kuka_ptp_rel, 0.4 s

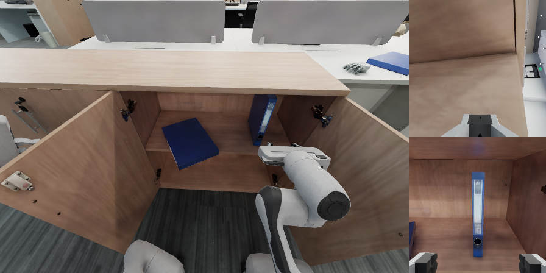R joints -4 -64 4 -145 7 151 42, 345 -237 722, 94 0 -35, 0 -100 1, 75. L joints -20 -40 57 -79 -35 74 23, 219 552 826, 66 -66 -37, 21 -31 93, 0. Camera -59 38 1168, 70 4 -71, 5 -100 0

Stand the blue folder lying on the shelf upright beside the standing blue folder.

R: PTP_REL {A1 -0.24, A2 0.00, A3 0.10, A4 0.00, A5 0.03, A6 0.00, A7 0.00}
R: GRIP(74.9)
L: PTP_REL {A1 0.19, A2 0.11, A3 0.06, A4 0.08, A5 -0.14, A6 -0.15, A7 0.08}
